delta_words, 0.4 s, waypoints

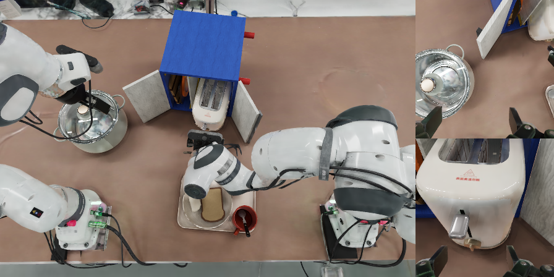R -2 962 379, 12 62 78, 99 -1 -14, 77. L -342 665 351, 7 98 16, 92 0 -40, 85. Camera 1036, 0 94 35, 100 0 0

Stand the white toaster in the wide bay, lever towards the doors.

R left 1 down 25 away 22 tipaway 2 close 1 L right 0
